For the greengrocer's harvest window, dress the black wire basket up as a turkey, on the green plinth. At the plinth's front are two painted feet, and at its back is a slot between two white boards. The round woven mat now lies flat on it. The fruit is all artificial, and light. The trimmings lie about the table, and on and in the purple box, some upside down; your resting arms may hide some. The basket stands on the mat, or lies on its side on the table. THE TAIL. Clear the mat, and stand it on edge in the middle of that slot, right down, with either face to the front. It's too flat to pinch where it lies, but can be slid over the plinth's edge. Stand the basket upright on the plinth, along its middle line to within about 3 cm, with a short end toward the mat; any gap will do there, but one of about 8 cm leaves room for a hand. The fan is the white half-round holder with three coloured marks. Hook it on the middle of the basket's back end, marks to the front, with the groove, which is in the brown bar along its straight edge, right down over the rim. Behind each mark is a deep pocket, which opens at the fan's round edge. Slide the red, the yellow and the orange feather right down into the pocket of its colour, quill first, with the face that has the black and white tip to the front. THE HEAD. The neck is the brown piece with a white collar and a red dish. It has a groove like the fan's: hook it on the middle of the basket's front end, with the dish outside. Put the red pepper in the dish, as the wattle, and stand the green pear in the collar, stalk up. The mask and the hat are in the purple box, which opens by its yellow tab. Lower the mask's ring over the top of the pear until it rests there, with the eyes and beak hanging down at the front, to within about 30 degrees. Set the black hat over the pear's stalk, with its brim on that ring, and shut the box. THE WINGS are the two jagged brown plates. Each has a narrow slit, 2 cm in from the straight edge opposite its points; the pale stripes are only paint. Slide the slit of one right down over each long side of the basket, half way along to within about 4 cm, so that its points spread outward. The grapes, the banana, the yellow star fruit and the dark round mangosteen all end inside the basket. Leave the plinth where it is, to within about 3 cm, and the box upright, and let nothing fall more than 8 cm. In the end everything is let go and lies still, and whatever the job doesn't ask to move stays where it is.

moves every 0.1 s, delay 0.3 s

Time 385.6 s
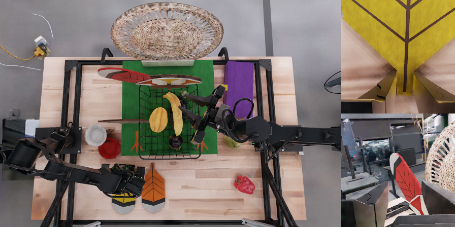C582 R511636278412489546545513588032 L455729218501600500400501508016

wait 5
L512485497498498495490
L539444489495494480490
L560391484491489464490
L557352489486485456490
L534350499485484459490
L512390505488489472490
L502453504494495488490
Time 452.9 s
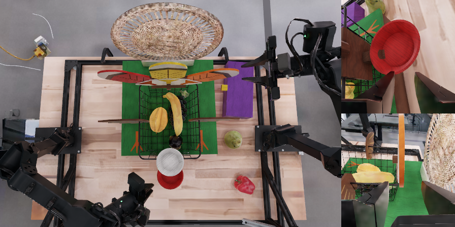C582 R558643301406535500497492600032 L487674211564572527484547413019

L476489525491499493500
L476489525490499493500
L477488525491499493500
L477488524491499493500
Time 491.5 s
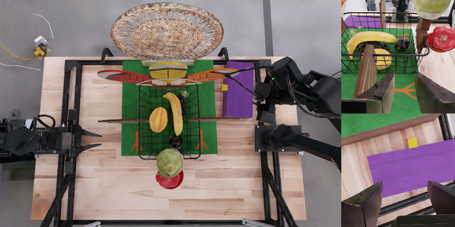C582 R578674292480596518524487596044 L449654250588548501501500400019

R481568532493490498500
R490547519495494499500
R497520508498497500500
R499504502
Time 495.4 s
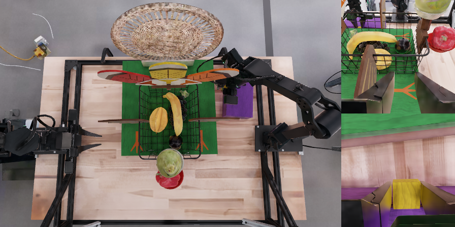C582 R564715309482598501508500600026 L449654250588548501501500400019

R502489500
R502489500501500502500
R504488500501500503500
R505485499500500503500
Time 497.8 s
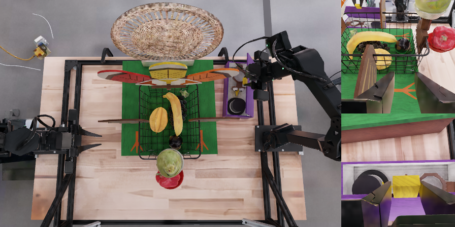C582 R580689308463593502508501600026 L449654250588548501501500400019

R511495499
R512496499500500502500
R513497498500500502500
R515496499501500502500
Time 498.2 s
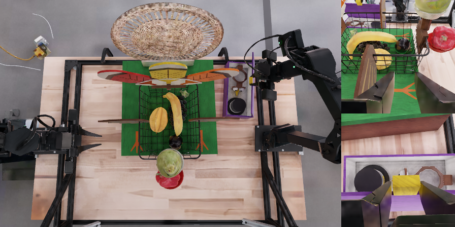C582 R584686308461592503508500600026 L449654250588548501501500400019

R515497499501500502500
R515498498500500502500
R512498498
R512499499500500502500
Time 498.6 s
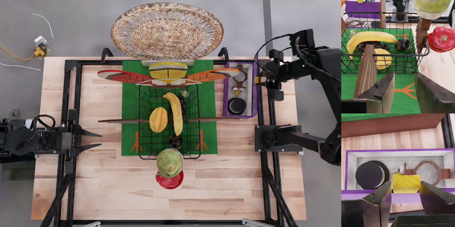C582 R589685307457590503508500600026 L449654250588548501501500400019

R513500499
R514501499500500502500
R512501499
R511502499500500502500
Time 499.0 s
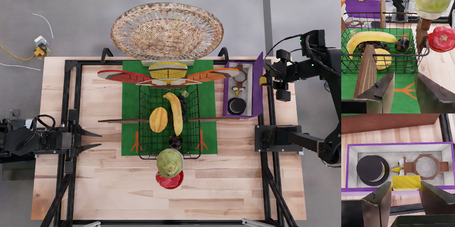C582 R594684307455589504508500600026 L449654250588548501501500400019

R509502499
R509501499
R508501499
R507502499500500501500
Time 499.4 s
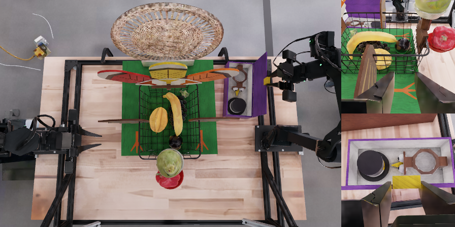C582 R599684307452588504508500600026 L449654250588548501501500400019

R506502499
R506502499
R505502499
R505502499500500501500
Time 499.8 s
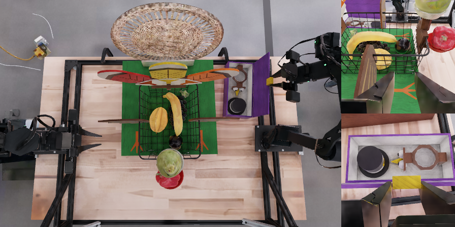C582 R602684307451587504508500600026 L449654250588548501501500400019

R505502500
R505502500
R505502500
R505502499499500501500
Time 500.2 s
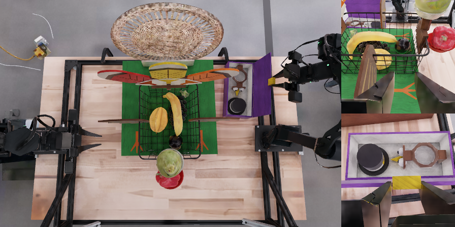C582 R604684306450587505508500600026 L449654250588548501501500400019

R505502499
R505502500
R505502500
R505502499500500501500
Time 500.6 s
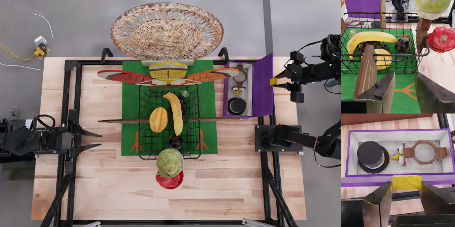C582 R606685306449586504508500600026 L449654250588548501501500400019

R503502499
hold
hold
hold
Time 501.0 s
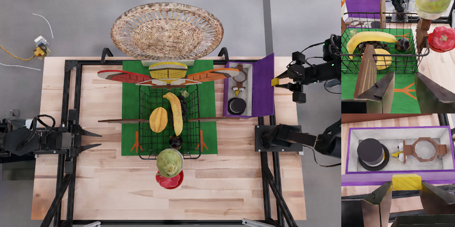C582 R607685306448586504508500600026 L449654250588548501501500400019

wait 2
R500501500500500500520
R500501500500500500520
R500500500500500500514
hold
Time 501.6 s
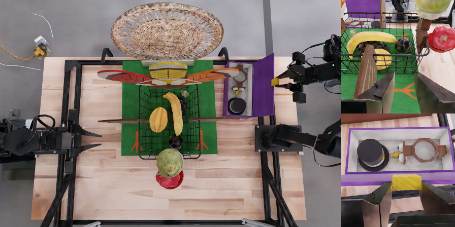C582 R608686306449586504508500600031 L449654250588548501501500400019

hold
hold
hold
hold
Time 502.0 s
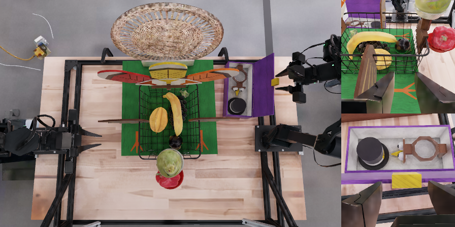C582 R608686306449586504508500600045 L449654250588548501501500400019

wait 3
R496499501
R486497502
R474493503499500499500
R468491503
R469491501
R479494500
R491497500
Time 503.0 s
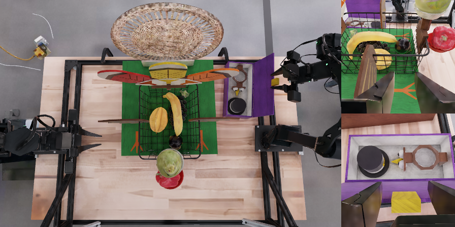C582 R601684307449586503507501600045 L449654250588548501501500400019

R498499501
hold
hold
hold
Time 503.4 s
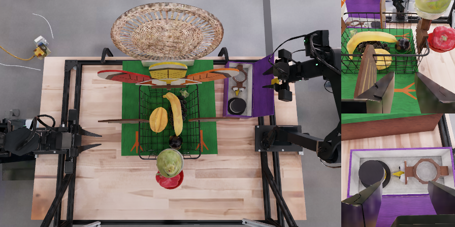C582 R594682307450587503508501600045 L449654250588548501501500400019

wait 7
R499501502501497497500
R494507508502490490500
R487513516504482482500
R480516523506476476500
R475515525508475475500
R473512522509479478500
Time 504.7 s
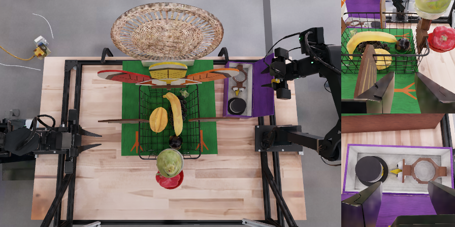C582 R592684309458591501499498600045 L449654250588548501501500400019

R480507514507486486500
R491502506503494494500
hold
hold
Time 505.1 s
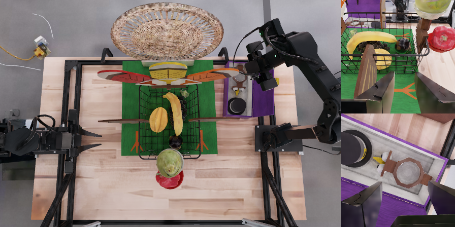C582 R581690319489599503464493593045 L449654250588548501501500400019

hold
hold
hold
R501512503502494495500
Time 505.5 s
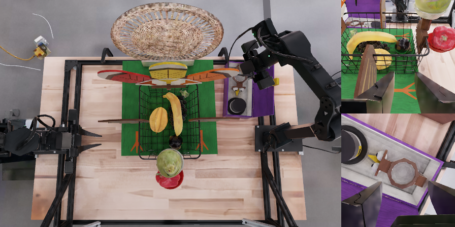C582 R581690319490599504463493593045 L449654250588548501501500400019

R503539509506483485500
R505558511508473476500
R505550509507476478500
R502523504504488489500
R500505501501498498500
hold
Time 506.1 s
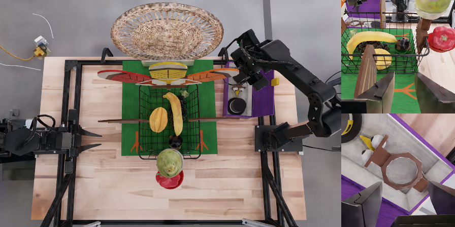C582 R583707323513598513435498576045 L449654250588548501501500400019

hold
hold
hold
R500503501501500500532
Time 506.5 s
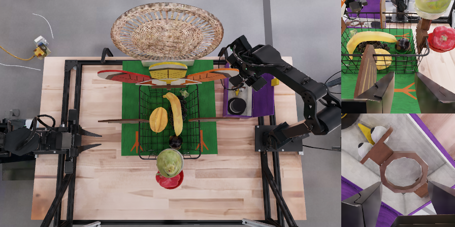C582 R583709322515598513434500575045 L449654250588548501501500400019

R501508501500500500532
R502510501500500499521
R502509501
R501508501
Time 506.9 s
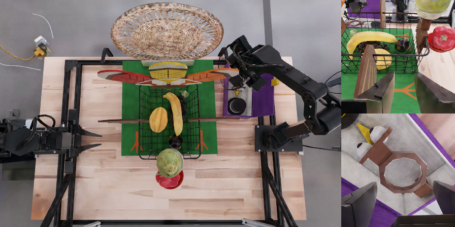C582 R583709322514598514434499575064 L449654250588548501501500400019

R501508500
R501508500
R501508500
R501506500
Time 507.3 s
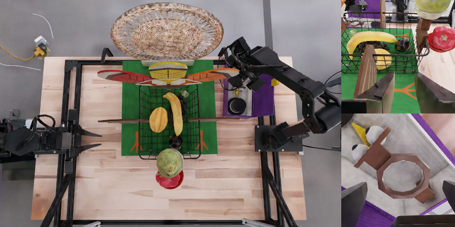C582 R583713323514598514435499576077 L449654250588548501501500400019

R501505500
R501505500
R501506500
R501506500
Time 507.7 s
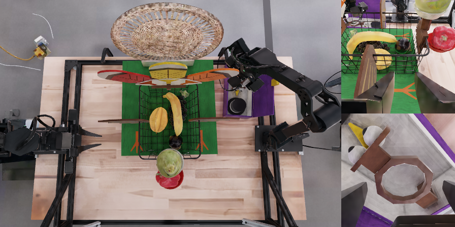C582 R584715323514598514435499576077 L449654250588548501501500400019

R501506500
R502506500
R502505500
R501505500
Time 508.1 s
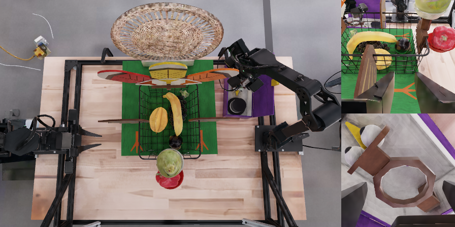C582 R584717323514598514435499576077 L449654250588548501501500400019

R501505500
R501505499
R501503499
R500502499
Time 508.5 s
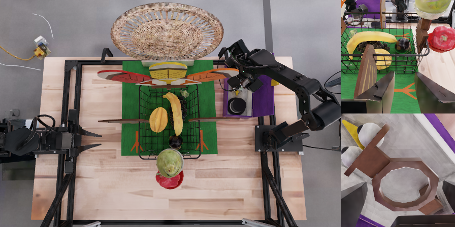C582 R584719324514598514435499576077 L449654250588548501501500400019

hold
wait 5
R501500500500501499460
R500500500500500499460
R500500500500500500460
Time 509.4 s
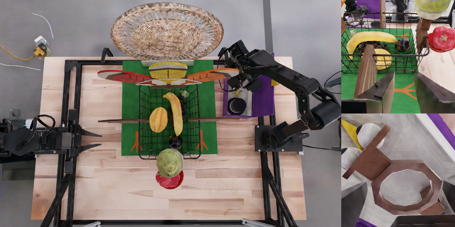C582 R584720324515598513435499576077 L449654250588548501501500400019

R500500500500500500460
R500499500500500500460
R500499501500500500460
hold
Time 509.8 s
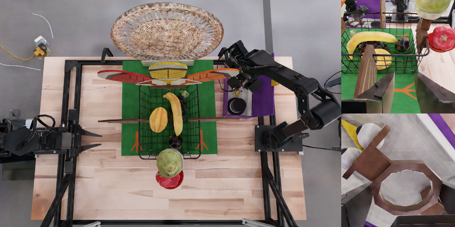C582 R585720323515598513435500576064 L449654250588548501501500400019

hold
hold
hold
hold
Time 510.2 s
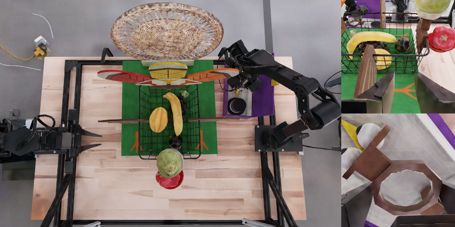C582 R585720324515598513435500576064 L449654250588548501501500400019

hold
R500491500
R500470500
R500452500
R501457497
R501478498
R500495500
hold
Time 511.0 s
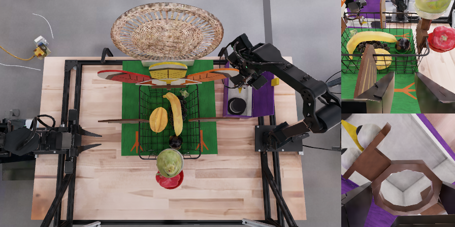C582 R585705323516598513435500576064 L449654250588548501501500400019

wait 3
R498493501503499500490
R491473501509495499490
R483444500517490499490
R480416494525487500490
